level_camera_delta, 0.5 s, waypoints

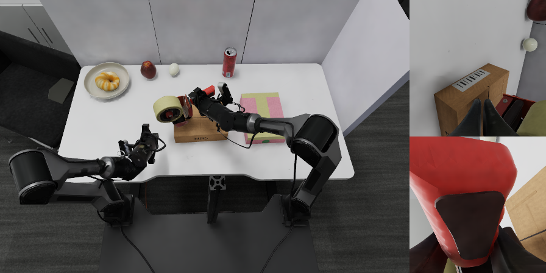R -32 739 535, -56 43 71, 39 89 -24, 32. L -179 808 416, 12 62 77, -7 -77 63, 0. Camera 934, 1 89 46, 100 -1 0

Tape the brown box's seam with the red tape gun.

R489521508491530534468 L556523529491502507500
